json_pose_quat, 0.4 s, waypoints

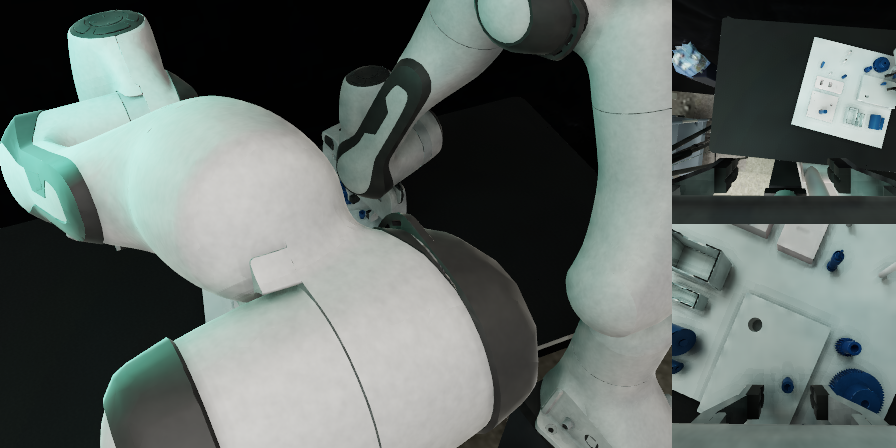R 492 -139 53, 0 0 -100, 99 14 0, 41. L 332 249 330, 2 1 -100, 0 -100 -1, 78. Camera -301 328 961, 61 -32 -72, -46 -89 0
{"right": {"position": [0.492, -0.139, 0.053], "rotation": [0.002, 0.654, 0.757, -0.001], "gripper": 0.041}, "left": {"position": [0.332, 0.249, 0.330], "rotation": [0.006, -1.000, 0.001, -0.008], "gripper": 0.078}}

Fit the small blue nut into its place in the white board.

{"right": {"position": [0.496, -0.138, 0.044], "rotation": [0.002, 0.658, 0.753, 0.000], "gripper": 0.043}}
